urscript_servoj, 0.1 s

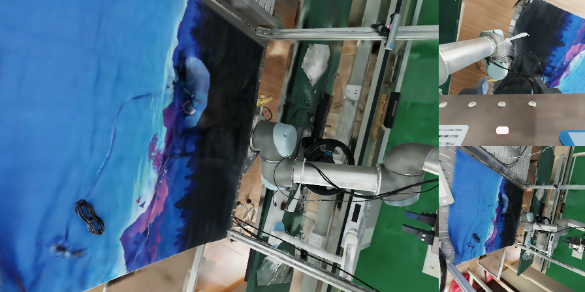R joints 26 -107 36 -19 -89 -83, 149 -31 559, 0 0 -100, 32 -95 0, 66. Camera -45 -990 577, 10 81 -58, -18 59 79
servoj([0.4558, -1.8718, 0.6296, -0.3335, -1.5463, -1.4473])
rq_move(101)

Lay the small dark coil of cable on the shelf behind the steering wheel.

servoj([0.3841, -1.8667, 0.6305, -0.3412, -1.5461, -1.5311])
rq_move(100)
